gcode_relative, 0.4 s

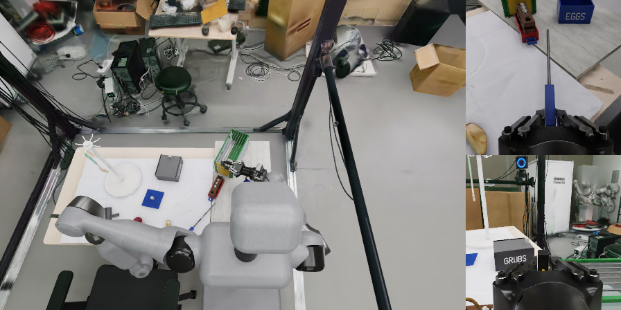R 481 107 159, 40 90 -17, 92 -40 0, 17. L 128 286 46, 52 -46 -72, -64 -76 2, 16. Camera -105 30 1365, 47 1 -88, 1 -100 -1

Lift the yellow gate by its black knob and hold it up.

T1 G91 G1 X-1.4 Y-4.8 Z0.8 A0.0 B0.1 C0.0 S40.4
T2 G91 G1 X13.1 Y22.4 Z-4.7 A-0.8 B-0.8 C-15.8 S0.0
